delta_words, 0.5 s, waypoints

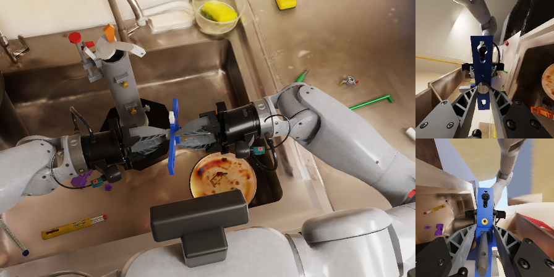R -53 762 371, -97 1 -24, -5 -98 17, 30. L -87 766 386, 96 -1 27, 5 98 -17, 20. Camera 1115, 0 90 44, 100 0 0

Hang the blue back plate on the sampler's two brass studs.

R up 1 near 1 tipaway 0 close 30 L left 18 near 4 tipaway 0 open 15
